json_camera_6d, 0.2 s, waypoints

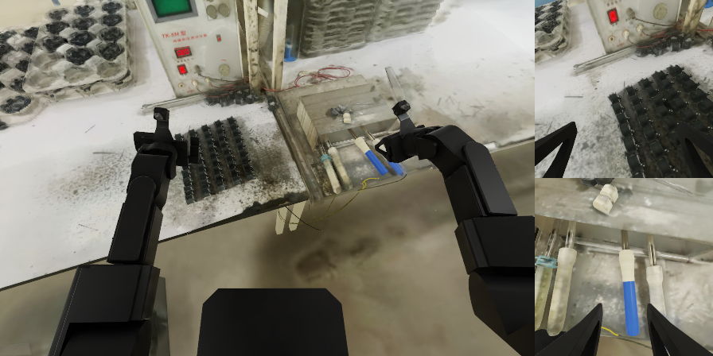R 331 -93 668, -22 -11 97, 91 -38 17, 43. L -248 -104 633, -9 -51 86, 99 7 15, 99. Base. Camera 671, 0 -49 -87
{"right": {"position": [0.331, -0.093, 0.668], "rotation": [-0.353, -0.918, -0.181, 0.909, -0.383, 0.167], "gripper": 0.043}, "left": {"position": [-0.248, -0.104, 0.633], "rotation": [0.136, -0.860, -0.492, 0.986, 0.070, 0.149], "gripper": 0.099}, "base": [0.000, 0.000, 0.000]}

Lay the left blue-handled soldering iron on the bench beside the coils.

{"right": {"position": [0.336, -0.097, 0.682], "rotation": [-0.394, -0.906, -0.153, 0.879, -0.420, 0.225], "gripper": 0.034}, "left": {"position": [-0.248, -0.104, 0.633], "rotation": [0.136, -0.860, -0.492, 0.986, 0.070, 0.149], "gripper": 0.099}, "base": [0.000, 0.000, 0.000]}
